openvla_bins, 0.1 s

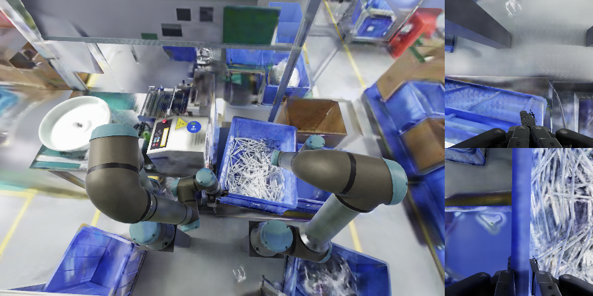R 433 120 1184, -1 48 88, -98 -18 8, 17. L -16 265 1082, 18 48 86, -98 4 19, 0. Camera 1798, 1 -48 -88

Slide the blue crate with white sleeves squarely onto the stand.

127 125 129 127 128 127 0 129 126 129 129 126 129 0
